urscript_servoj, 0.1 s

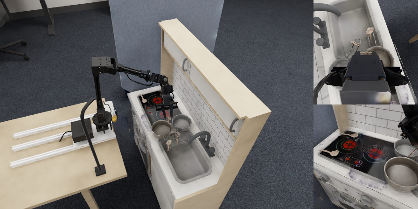R joints -8 5 21 -34 67 113, 286 -121 127, -5 -54 -84, -97 24 -9, 24. Camera 11 -735 864, 24 67 -71, 94 -34 0
servoj([-0.1349, 0.0845, 0.3699, -0.6006, 1.1609, 1.9641])
rq_move(147)

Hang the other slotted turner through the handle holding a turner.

servoj([-0.0970, 0.1719, 0.2497, -0.6581, 1.3002, 2.0971])
rq_move(255)
